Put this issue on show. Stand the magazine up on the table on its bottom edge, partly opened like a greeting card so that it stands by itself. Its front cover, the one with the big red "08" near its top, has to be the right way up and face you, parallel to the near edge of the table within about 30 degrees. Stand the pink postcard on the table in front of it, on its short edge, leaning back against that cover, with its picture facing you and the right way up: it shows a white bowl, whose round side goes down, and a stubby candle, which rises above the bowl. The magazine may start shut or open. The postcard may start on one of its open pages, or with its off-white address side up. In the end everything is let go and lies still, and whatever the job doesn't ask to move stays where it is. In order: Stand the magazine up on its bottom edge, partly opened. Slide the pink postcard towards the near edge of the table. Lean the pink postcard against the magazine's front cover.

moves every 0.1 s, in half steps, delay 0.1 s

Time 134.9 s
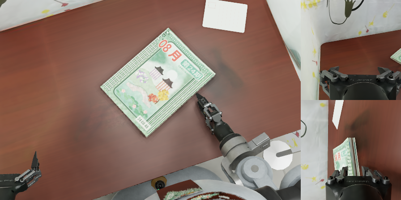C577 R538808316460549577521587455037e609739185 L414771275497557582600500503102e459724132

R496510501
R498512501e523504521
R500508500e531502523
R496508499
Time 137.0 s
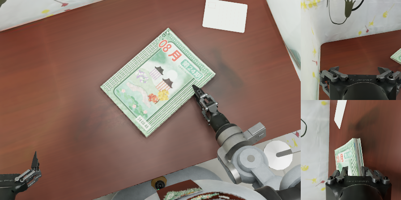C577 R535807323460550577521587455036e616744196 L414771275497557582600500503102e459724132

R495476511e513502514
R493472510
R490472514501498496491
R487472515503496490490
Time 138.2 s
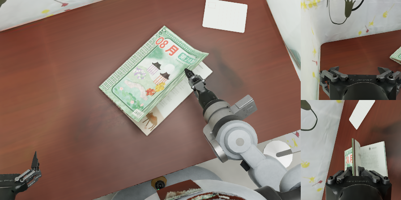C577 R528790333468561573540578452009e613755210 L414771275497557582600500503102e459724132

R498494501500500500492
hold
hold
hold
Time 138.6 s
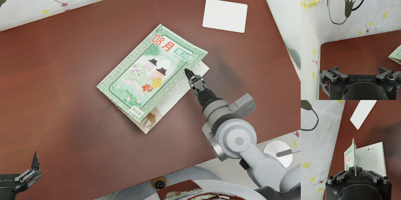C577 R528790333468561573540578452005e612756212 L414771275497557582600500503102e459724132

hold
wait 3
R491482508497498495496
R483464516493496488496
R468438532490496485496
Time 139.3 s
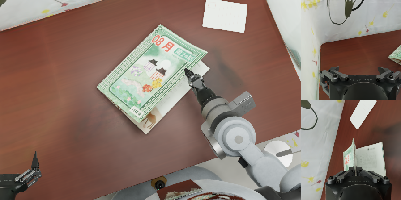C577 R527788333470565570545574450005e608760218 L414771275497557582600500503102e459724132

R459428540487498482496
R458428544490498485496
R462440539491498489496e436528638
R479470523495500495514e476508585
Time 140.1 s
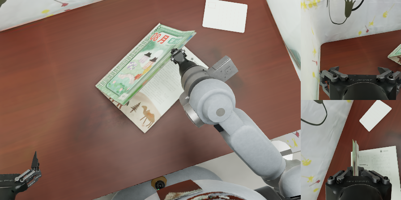C577 R519774341479576562554562443013e593770246 L414771275497557582600500503102e459724132

R502504501
R490518505501502498500
R480532513503504497500
R483524508502502499487
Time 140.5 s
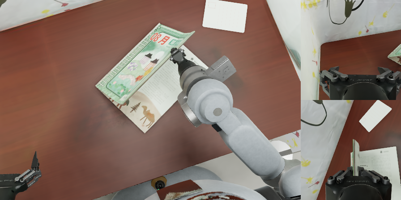C577 R517777343481575563554562443013e592770246 L414771275497557582600500503102e459724132

R492510500500500500487e506498508
R498500499500500500493e506498508
hold
hold
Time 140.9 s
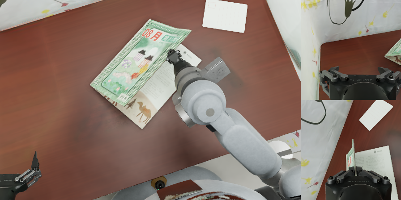C577 R516778343481575563555561443005e593769247 L414771275497557582600500503102e459724132

hold
R503506497500494500496
R505510495498486499496
R517524492505478505496
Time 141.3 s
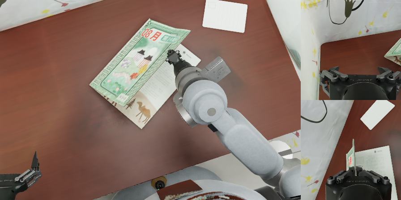C577 R516779342478576562558561446005e598767244 L414771275497557582600500503102e459724132

R523530492511474513496e616458450
R535546485510476515496e626442432
R532544490515476519496
R529546494510474517496
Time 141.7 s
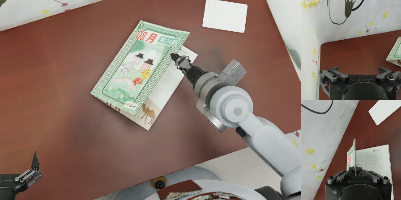C577 R518784341454563563556575466005e617759237 L414771275497557582600500503102e459724132

R523544498507470512496
R509526513505468505496
R500522515500464500496
R494502521502472501496
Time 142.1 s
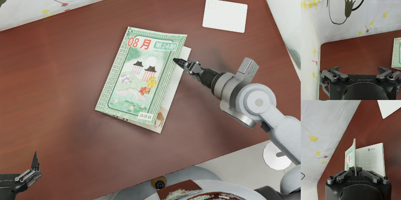C577 R519790341435557550557580482005e629751237 L414771275497557582600500503102e459724132

R499502518502482499496
R497500510500490500496
R501502504
hold
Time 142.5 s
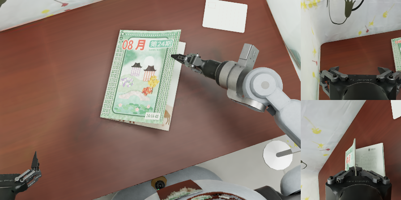C577 R518790343431557544558580487005e631750244 L414771275497557582600500503102e459724132

hold
hold
R484490518499496496496
R467478534496490491496
R453464547498486487496
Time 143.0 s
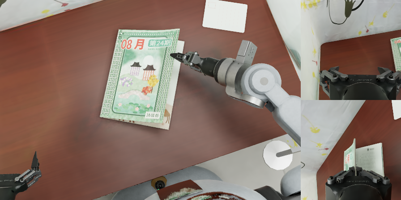C577 R516789346432561541562577487005e629750251 L414771275497557582600500503102e459724132

R448462550498486485496e468500618
R447462547500486485496e468490618
R452466544501484482496
R446466543501484482496
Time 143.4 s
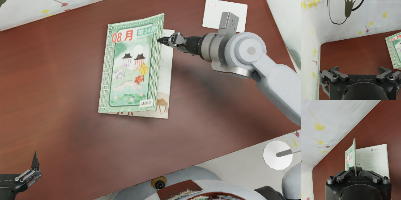C577 R506783355437571532573568493005e621751273 L414771275497557582600500503102e459724132

R440464541501486482496
R440468537501486482496e443466611
R434466533501484482496e445450611
R444472534502486478496
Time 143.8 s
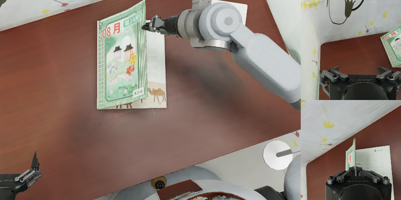C577 R495777362445580526582557501005e607746293 L414771275497557582600500503102e459724132

R437472530504486478496
R430472526504486480496e423444586
R433472522502486480496e431430582
R466484517502492486496
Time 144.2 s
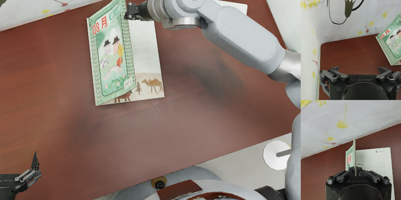C577 R482772367456587522590543511005e594737309 L414771275497557582600500503102e459724132

R468488512503494490496
R466492509501492488496e466450540
R457484506503490490496e466438544
R480490511502496492496
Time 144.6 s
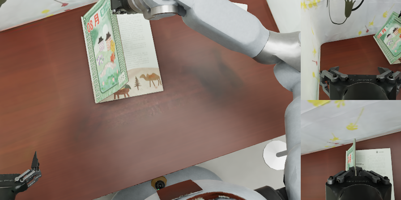C577 R476770369461590521592536517005e587729317 L414771275497557582600500503102e459724132

R491498504501500496514
R496500501501500498514e500488506
R496500499500498500511e503490505
hold
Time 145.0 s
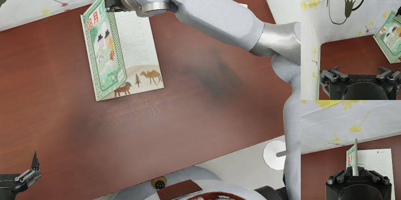C577 R474769369463590521592534517017e585725320 L414771275497557582600500503102e459724132

hold
hold
hold
R495508496504502501500
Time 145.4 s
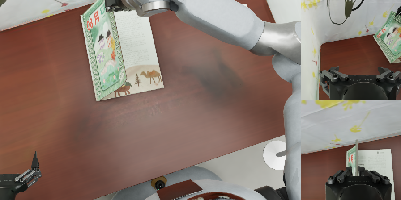C577 R474770370463590521592534517018e585724320 L414771275497557582600500503102e459724132

R493514496506502502500
R492520491504502501500e513482506
R495512496e515466515
R500506500504500499500
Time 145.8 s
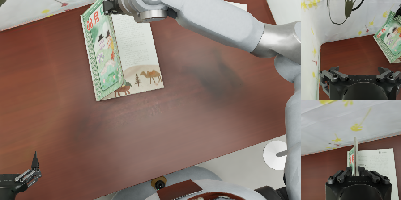C577 R473772369462589524592535516018e586723320 L414771275497557582600500503102e459724132

R498506501
R497510497504500499500
R495512496504502499500e507484506
R492512491504502501500e507482506
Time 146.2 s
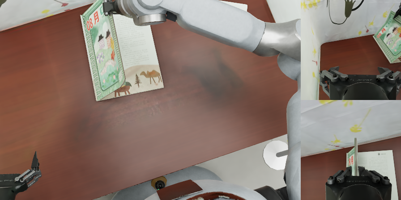C577 R472774369462588527592534517018e587721321 L414771275497557582600500503102e459724132

R500506500
R502502501502500501483
R500498500500500500483
R500500500500500500491
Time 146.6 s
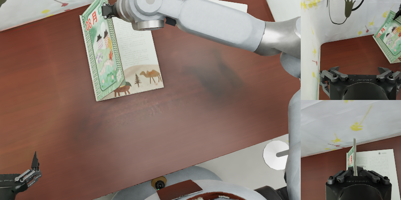C577 R472775369462588529592534517006e588720322 L414771275497557582600500503102e459724132

hold
hold
hold
hold
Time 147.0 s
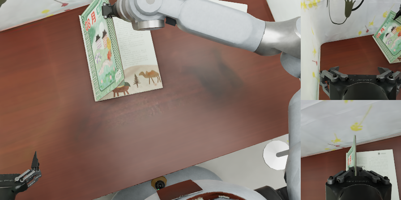C577 R472775369462588529592534517006e589720321 L414771275497557582600500503102e459724132

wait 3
R508506502498500508496
R516514502498500516496
R536528506495502526496
R540534505492500535496
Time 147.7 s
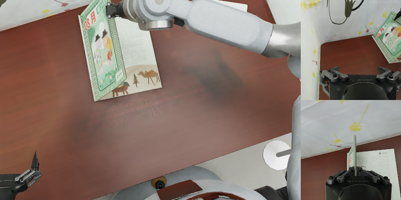C577 R473777369451583527587546516006e596722318 L414771275497557582600500503102e459724132

R540540505492500535496
R532542505492500535496
R501534496498494535496
R481528493503492532496
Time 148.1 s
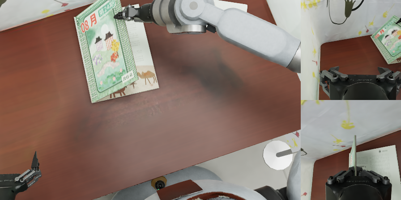C577 R477783370429567523570569517006e608728310 L414771275497557582600500503102e459724132

R456506481510490524496
R446492478515490515496e485512500
R441480473513488514496e481506507
R448476472516490511496
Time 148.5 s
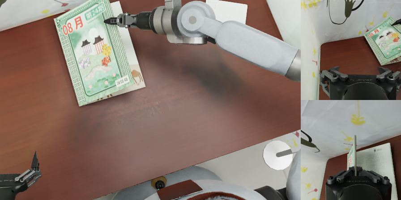C577 R467782365418554522558576528006e608732307 L414771275497557582600500503102e459724132

R447470474519492507496
R445468466516490509496
R460458457524490511496
R478450452532494513496
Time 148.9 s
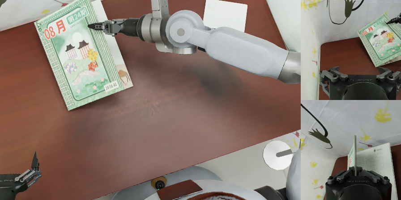C577 R458775360414545525551574544006e606733307 L414771275497557582600500503102e459724132

R490450447532488513496
R493456450530484513496
R488464469526480512496e509506492
R479470477522472510496e491504502
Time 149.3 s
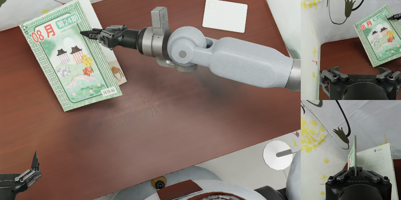C577 R455766350407530522537566565006e608733306 L414771275497557582600500503102e459724132

R474474488520470510496
R471474494518472509496
R470472487521472508496
R472470482523472507496
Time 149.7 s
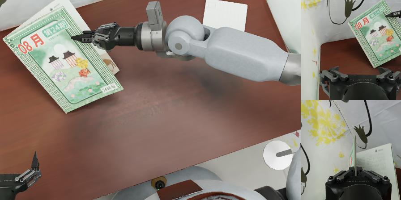C577 R450761345402521504516557580006e605732309 L414771275497557582600500503102e459724132

R479468473525474507496
R484464468529476508496
R497468460528478512496
R509470455529480516496e506504493
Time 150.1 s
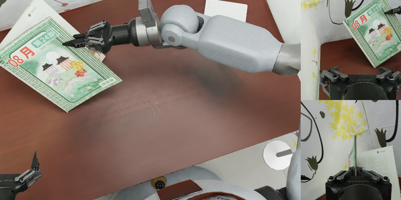C577 R447754338402515489496540591006e602730311 L414771275497557582600500503102e459724132

R533484457526486520496e526518476
R549490460521492527496
R561506470516496530496
R565514475510498530496
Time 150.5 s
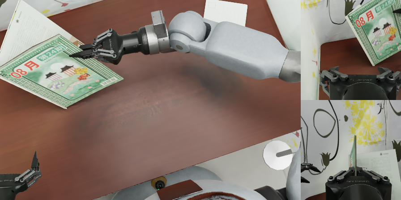C577 R456752329402499482482521596006e607733307 L414771275497557582600500503102e459724132

R551516490507502521496
R550522492507502521496
R555524489507502525496
R543528494503502518496
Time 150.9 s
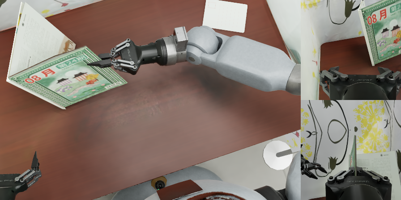C577 R467756325404481481479511597006e611738300 L414771275497557582600500503102e459724132

R534524497502502513496e499534466
R530522498502502513496e496536463
R526520497502502513496
R514512502500502506496
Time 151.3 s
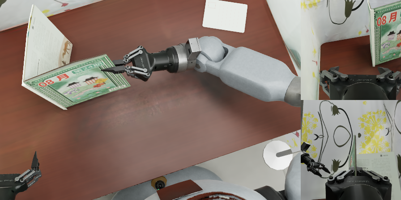C577 R473760323406472480478506597006e611744294 L414771275497557582600500503102e459724132

R512510503500502506496
R515510500502502507496e491528473
R513510499500502506496e491532466
R510508501500502506496
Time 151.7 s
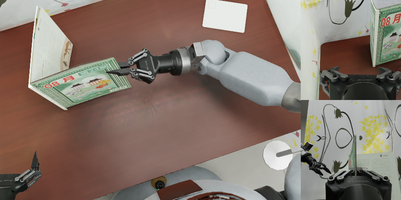C577 R476761323407468480478504597006e610748291 L414771275497557582600500503102e459724132

R508506502
R508506502501500504496
R510506501e487524473
R508506500501502504496e487530467
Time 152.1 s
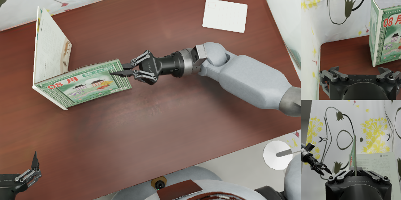C577 R477762322408466479477502597006e608750288 L414771275497557582600500503102e459724132

R507504504
R503502503
hold
hold
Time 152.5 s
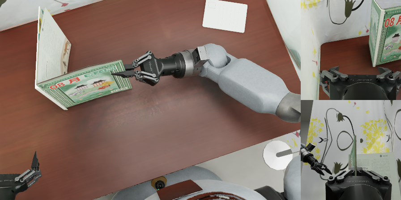C577 R478763322409464480478502598006e607753285 L414771275497557582600500503102e459724132

hold
R499500502500500500521
R499500502500500500521
R499500502500500500516
R499500502500500500505
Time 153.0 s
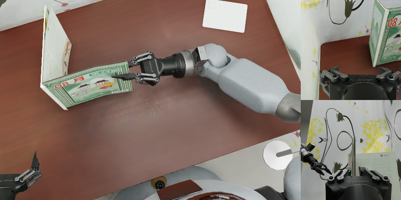C577 R478763322409464480478502598024e607753285 L414771275497557582600500503102e459724132

hold
hold
hold
R512498503
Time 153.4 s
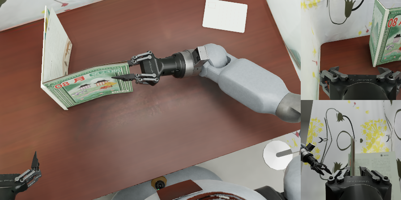C577 R478763322409464480478502598025e608753285 L414771275497557582600500503102e459724132

R526498505
R552500513
R570502516e529502471
R577504520501504498500e531502463
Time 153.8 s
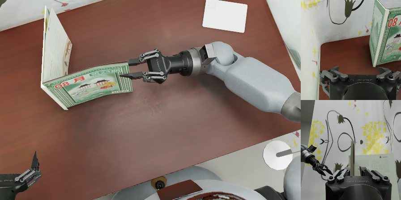C577 R487762324409464479477502597025e611752283 L414771275497557582600500503102e459724132

R579504523500506500500
R567510528505516495475
R553518534512528489475
R537524531515538484486
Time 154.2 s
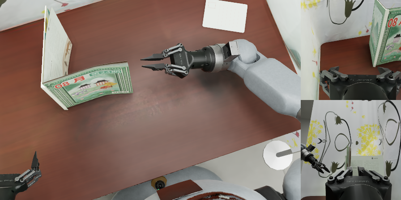C577 R500765331406469489489498599000e620750275 L414771275497557582600500503102e459724132

R526528532520546481500e546500420
R521526527520548483500e531512405
R523522536519550485500
R520522531520548483500
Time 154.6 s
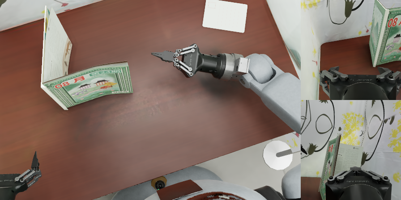C577 R505772339404483521524482595000e627750261 L414771275497557582600500503102e459724132

R522524533520550483500e495520409
R520526531520548483500e476534402
R519524535519550485500
R526524541518548480500
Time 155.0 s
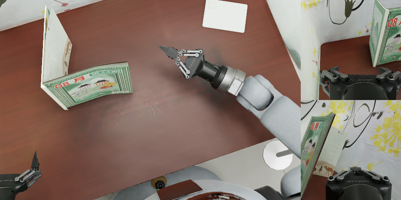C577 R509778348416491553552461576000e626754245 L414771275497557582600500503102e459724132

R528526539517544478500
R543528552509532467500
R554534559499522458500
R571528572498516449500
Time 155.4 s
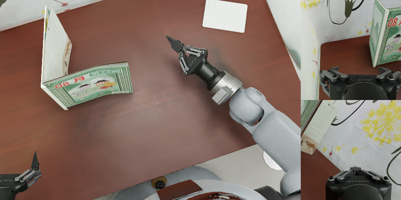C577 R518787358431506573557442559000e623756239 L414771275497557582600500503102e459724132

R572528575493512446500
R574524577493512444500
R571522579495512445500e512488560
R570526576495510446500e504490568
